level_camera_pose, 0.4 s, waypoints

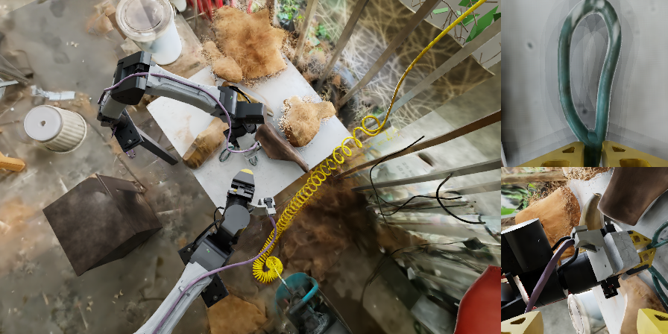R -12 716 105, 25 43 87, -12 90 -41, 50. L -20 883 250, 19 93 -33, -86 0 -50, 9. Camera 912, 0 98 19, 100 0 0
R497679276525543587488590459050 L495721312519593467414500450009

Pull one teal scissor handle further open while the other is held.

R497679276526543587488590459050 L494723315519593468414501450000
